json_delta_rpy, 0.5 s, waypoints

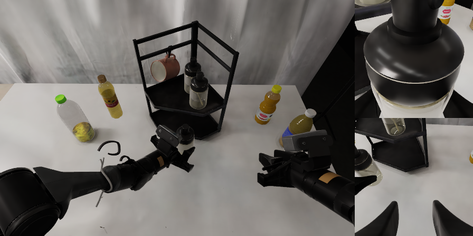R 231 -197 282, 73 32 -61, 32 -94 -12, 38. L 348 10 131, 69 -57 -45, -64 -77 0, 62. Camera 2 1 717, 62 5 -79, 5 -100 -3

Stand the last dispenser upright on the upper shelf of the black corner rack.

{"right": {"position": {"x": 0.3, "y": -2.2, "z": 17.6}, "rotation": {"roll": -4.3, "pitch": -8.2, "yaw": 4.5}}, "left": {"position": {"x": 23.7, "y": 23.2, "z": 91.7}, "rotation": {"roll": -1.7, "pitch": -1.3, "yaw": 5.1}, "grip": 0.22}}
